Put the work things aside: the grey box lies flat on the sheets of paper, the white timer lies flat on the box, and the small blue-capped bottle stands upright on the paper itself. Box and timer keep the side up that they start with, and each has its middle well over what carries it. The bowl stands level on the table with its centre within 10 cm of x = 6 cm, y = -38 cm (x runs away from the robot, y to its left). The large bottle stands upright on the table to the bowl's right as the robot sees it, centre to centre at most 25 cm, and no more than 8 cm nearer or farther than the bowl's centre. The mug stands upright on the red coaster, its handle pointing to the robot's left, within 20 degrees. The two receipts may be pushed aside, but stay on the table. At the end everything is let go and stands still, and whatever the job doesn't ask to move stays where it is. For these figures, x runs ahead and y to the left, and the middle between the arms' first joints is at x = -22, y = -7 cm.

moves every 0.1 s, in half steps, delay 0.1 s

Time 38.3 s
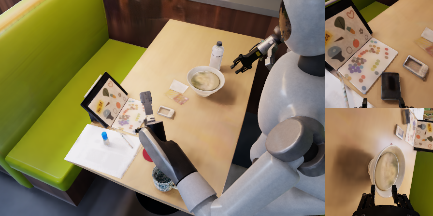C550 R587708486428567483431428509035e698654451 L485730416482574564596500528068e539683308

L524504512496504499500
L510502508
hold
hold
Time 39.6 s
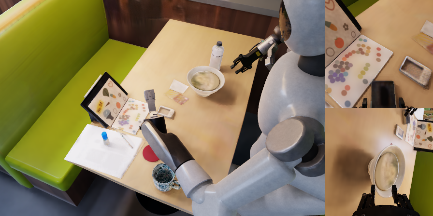C550 R587708486428567483431428509035e698654451 L486743428484576563597500525068e538686320

L497512513
L501502504
L500500500
hold
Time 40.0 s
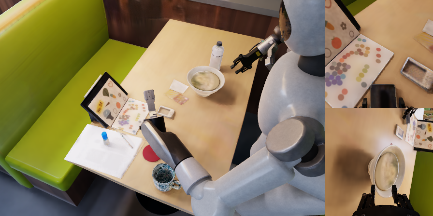C550 R587708486428567483431428509035e698654451 L486745430484576563597499525068e537687323

L501500502498500501460
L500500500498500501460
L501498502500500500460
L500500500500500500460
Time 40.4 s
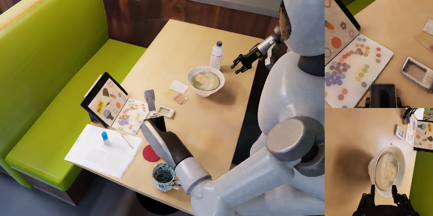C550 R587708486428567483431428509035e698654451 L486746430484577562597500525057e537687323

L500500500500500500460
L500480500
L500462500
L497452503
